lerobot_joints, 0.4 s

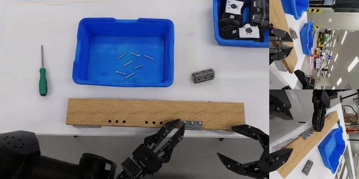R joints 26 -87 37 -117 -36 -20 3, 240 -204 88, 42 71 -57, 86 -51 0, 80. L joints -39 26 -123 -81 28 -49 59, 282 -77 89, 74 -67 -3, -67 -74 9, 13. Camera 152 5 854, 29 6 -95, 4 -100 -5
{"right_j1.pos": 26.5, "right_j2.pos": -87.1, "right_j3.pos": 37.2, "right_j4.pos": -116.7, "right_j5.pos": -35.8, "right_j6.pos": -20.1, "right_j7.pos": 3.2, "right_grip.pos": 76, "left_j1.pos": -38.9, "left_j2.pos": 25.5, "left_j3.pos": -123.4, "left_j4.pos": -80.9, "left_j5.pos": 27.7, "left_j6.pos": -49.0, "left_j7.pos": 58.6, "left_grip.pos": 13}

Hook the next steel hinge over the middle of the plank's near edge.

{"right_j1.pos": 26.5, "right_j2.pos": -87.1, "right_j3.pos": 37.2, "right_j4.pos": -116.7, "right_j5.pos": -35.8, "right_j6.pos": -20.1, "right_j7.pos": 3.2, "right_grip.pos": 76, "left_j1.pos": -39.0, "left_j2.pos": 29.5, "left_j3.pos": -122.0, "left_j4.pos": -94.6, "left_j5.pos": 37.0, "left_j6.pos": -49.9, "left_j7.pos": 62.2, "left_grip.pos": 13}
